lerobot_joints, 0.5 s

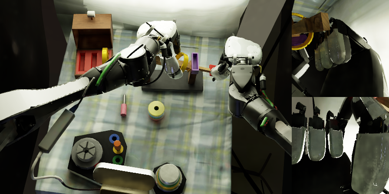R joints -19 -64 72 97 39 -128, 559 -200 82, 34 67 -66, -89 45 0, 0, tips 43 83 63, 45 58 67, 27 75 4, 41 71 -10, 53 70 -27. L joints 9 -98 90 62 41 -32, 552 -85 113, -8 -62 -78, 99 4 -13, 60, tips 16 -114 84, 16 -28 86, 19 -74 17, 37 -73 8, 51 -74 -6. Camera 11 -50 1016, 43 4 -90, 8 -100 0
{"right_j1.pos": -19.0, "right_j2.pos": -64.4, "right_j3.pos": 71.8, "right_j4.pos": 96.5, "right_j5.pos": 38.8, "right_j6.pos": -127.6, "right_grip.pos": 0, "right_thumb_x.pos": 42.5, "right_thumb_y.pos": 83.3, "right_thumb_z.pos": 62.6, "right_index_x.pos": 45.2, "right_index_y.pos": 57.9, "right_index_z.pos": 67.2, "right_middle_x.pos": 26.8, "right_middle_y.pos": 74.7, "right_middle_z.pos": 4.2, "right_ring_x.pos": 41.4, "right_ring_y.pos": 71.2, "right_ring_z.pos": -10.3, "right_little_x.pos": 52.7, "right_little_y.pos": 69.5, "right_little_z.pos": -26.8, "left_j1.pos": 9.0, "left_j2.pos": -98.0, "left_j3.pos": 89.8, "left_j4.pos": 61.5, "left_j5.pos": 40.8, "left_j6.pos": -31.9, "left_grip.pos": 63, "left_thumb_x.pos": 15.8, "left_thumb_y.pos": -114.4, "left_thumb_z.pos": 83.7, "left_index_x.pos": 16.4, "left_index_y.pos": -28.2, "left_index_z.pos": 85.7, "left_middle_x.pos": 19.2, "left_middle_y.pos": -73.6, "left_middle_z.pos": 17.3, "left_ring_x.pos": 36.8, "left_ring_y.pos": -73.4, "left_ring_z.pos": 8.1, "left_little_x.pos": 51.2, "left_little_y.pos": -74.5, "left_little_z.pos": -6.1}

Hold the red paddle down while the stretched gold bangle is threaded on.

{"right_j1.pos": -15.9, "right_j2.pos": -62.8, "right_j3.pos": 70.6, "right_j4.pos": 100.9, "right_j5.pos": 38.6, "right_j6.pos": -133.5, "right_grip.pos": 0, "right_thumb_x.pos": 42.9, "right_thumb_y.pos": 84.1, "right_thumb_z.pos": 62.6, "right_index_x.pos": 45.1, "right_index_y.pos": 58.6, "right_index_z.pos": 66.9, "right_middle_x.pos": 26.8, "right_middle_y.pos": 74.7, "right_middle_z.pos": 4.2, "right_ring_x.pos": 41.4, "right_ring_y.pos": 71.2, "right_ring_z.pos": -10.3, "right_little_x.pos": 52.7, "right_little_y.pos": 69.5, "right_little_z.pos": -26.8, "left_j1.pos": 11.6, "left_j2.pos": -98.6, "left_j3.pos": 91.1, "left_j4.pos": 64.0, "left_j5.pos": 39.5, "left_j6.pos": -34.6, "left_grip.pos": 52, "left_thumb_x.pos": 15.8, "left_thumb_y.pos": -114.6, "left_thumb_z.pos": 83.7, "left_index_x.pos": 16.4, "left_index_y.pos": -28.1, "left_index_z.pos": 85.7, "left_middle_x.pos": 19.2, "left_middle_y.pos": -73.6, "left_middle_z.pos": 17.3, "left_ring_x.pos": 36.8, "left_ring_y.pos": -73.4, "left_ring_z.pos": 8.1, "left_little_x.pos": 51.2, "left_little_y.pos": -74.5, "left_little_z.pos": -6.1}
